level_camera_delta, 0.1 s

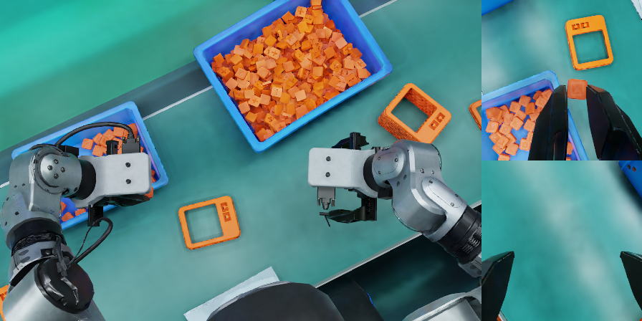R 131 951 160, -43 91 2, 8 2 100, 81. L -133 915 144, 58 81 0, 3 -2 -100, 15. Camera 1029, 0 98 20, 100 0 0

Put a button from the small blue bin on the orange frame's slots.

R538495517501511503501 L530509495501516500485
